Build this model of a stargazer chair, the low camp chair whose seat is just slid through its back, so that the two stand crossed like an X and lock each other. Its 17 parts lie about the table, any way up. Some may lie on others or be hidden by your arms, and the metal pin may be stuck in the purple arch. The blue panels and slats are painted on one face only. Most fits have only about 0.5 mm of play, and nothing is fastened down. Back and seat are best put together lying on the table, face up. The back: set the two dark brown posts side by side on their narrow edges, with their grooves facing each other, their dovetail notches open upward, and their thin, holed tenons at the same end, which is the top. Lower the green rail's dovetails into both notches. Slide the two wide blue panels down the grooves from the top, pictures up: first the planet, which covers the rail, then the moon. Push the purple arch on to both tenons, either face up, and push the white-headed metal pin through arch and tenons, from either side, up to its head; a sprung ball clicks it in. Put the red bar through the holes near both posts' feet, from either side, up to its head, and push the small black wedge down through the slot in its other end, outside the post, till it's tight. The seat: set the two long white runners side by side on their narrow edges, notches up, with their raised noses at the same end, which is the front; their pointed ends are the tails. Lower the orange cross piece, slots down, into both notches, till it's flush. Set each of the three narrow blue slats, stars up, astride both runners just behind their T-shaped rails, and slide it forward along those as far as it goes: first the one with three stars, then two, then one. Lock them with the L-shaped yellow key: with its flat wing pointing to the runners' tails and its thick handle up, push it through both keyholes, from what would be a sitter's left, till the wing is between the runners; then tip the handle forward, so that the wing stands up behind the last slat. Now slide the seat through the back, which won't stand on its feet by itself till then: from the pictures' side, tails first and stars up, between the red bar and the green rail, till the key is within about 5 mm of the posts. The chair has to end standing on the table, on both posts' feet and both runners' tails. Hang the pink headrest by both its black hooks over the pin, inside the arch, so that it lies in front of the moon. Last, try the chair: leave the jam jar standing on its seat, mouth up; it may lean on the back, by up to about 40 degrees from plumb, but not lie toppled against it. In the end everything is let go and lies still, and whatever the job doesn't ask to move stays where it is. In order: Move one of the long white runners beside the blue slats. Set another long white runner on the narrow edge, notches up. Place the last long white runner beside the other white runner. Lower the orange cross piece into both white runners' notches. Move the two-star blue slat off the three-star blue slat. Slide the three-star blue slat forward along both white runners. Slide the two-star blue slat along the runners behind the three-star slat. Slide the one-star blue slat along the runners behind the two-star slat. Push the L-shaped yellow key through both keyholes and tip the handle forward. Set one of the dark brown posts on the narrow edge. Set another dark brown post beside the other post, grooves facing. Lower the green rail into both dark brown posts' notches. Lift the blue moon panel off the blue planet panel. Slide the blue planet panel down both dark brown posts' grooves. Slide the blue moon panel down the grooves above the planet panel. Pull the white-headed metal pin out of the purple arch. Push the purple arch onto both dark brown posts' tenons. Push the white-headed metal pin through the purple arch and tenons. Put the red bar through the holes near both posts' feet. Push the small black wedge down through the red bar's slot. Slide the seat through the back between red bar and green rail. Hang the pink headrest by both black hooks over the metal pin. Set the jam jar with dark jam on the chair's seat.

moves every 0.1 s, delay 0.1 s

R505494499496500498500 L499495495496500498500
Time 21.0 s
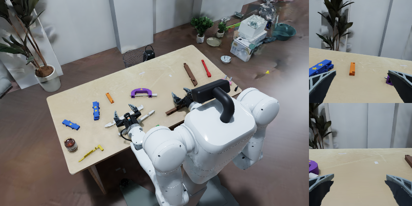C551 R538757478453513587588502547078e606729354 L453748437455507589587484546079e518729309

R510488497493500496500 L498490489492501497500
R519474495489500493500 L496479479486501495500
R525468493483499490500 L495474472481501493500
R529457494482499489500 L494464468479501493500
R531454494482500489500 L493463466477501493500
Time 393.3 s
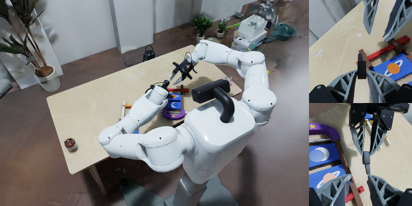C551 R528740480436571471425451544024e616671439 L515747473516562577582535454013e457700360

R507508510501503500500 L499501511500519526490
R506507510502503501500 L499500512501520527490
R505507509502503501500 L497500512501520526490
R506506509 L498500512500520525490
R506506510501502501500 L497500513500520525490
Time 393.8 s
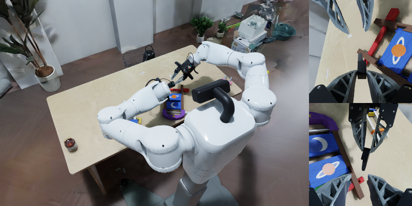C551 R531743486434571476428448546024e617673439 L516748477514569571537563432013e457684373

R505507509502503501500e503508498 L498500513500521525490
R506507509502503501500 L497499512500522525490
R505506509501503501500 L497499512500522524490
R506506510501503501500 L497500512500522524490e516477517
R505506509502503501500 L497500512500522524490e517481516
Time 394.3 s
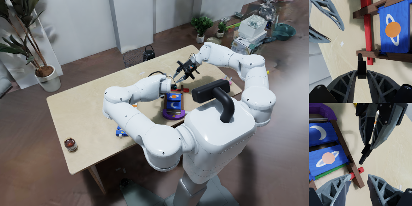C551 R533746491431570482431445548024e617675438 L516750482511575565477566428013e463668384

R505507509502503501500 L499501512499523522490
R505507509501503501500 L498500512499523522490
R506507510501503501500 L497500513499523522490
R504506509501502501500 L498501512499523521490
R505506508501502501500 L497500512499522520490
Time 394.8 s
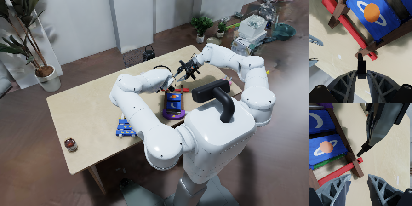C551 R536748496429569487435442549024e617676438 L517752487508581558423542452013e474659392

R504506508502502501500 L498501511499522519490e516496508
R504506507502502500500 L498500511499521517490e514500507
R504505507501502500500 L499502508498519514490
R503505507501502501500 L500502508498518513490
R503505506501502501500 L499502509499517513490
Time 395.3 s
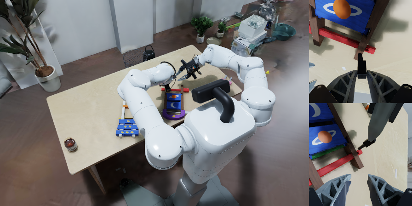C551 R538750500428569492437440550024e616678438 L517753490506585553403518482013e481657395

R503505505 L499502508499516512490
R502505505501502501500 L499502506499515511490
R503505505e500508498 L499506506500511508490
R504505505501502500500 L499511504500506505490
R501503504 L499509501499503502490
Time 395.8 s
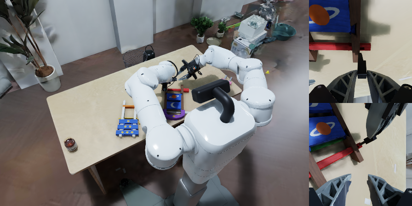C551 R540752504427568496440438550024e616680438 L517757492503587550400501505013e487658397

L500503501e498506500
L499499502e497504499
hold
L498499501
hold
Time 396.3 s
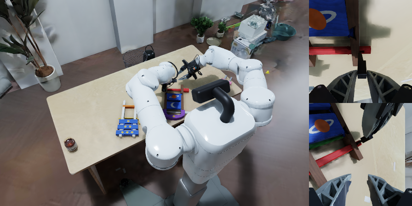C551 R540753504427568496440438551024e616680437 L517757492503587550400501506013e488660398

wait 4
L500501501
L499502501501499499490
hold
L500502498
L501501499
hold
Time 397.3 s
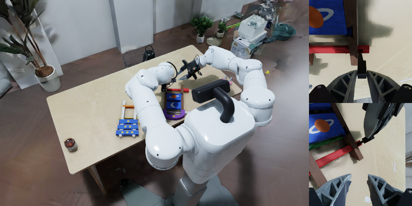C551 R540753504427568496440438551024e616680437 L516757493504586551400502504013e487660397

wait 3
L501501499
L501502499
L501503499
L501503500
L501503500
L501504500
L501504500
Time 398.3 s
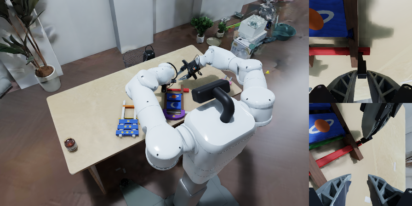C551 R540753504427568496440438551024e616680437 L516759492504586550400502504013e487661398

L501504500
L501504500
L501505500
L501506500
L501507500
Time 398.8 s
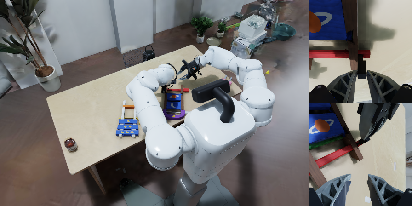C551 R540753504427568496440438551024e616680437 L517761493504586550400502504013e488663398

L501507500
L501506500
L501505500
L500504500
L500504500
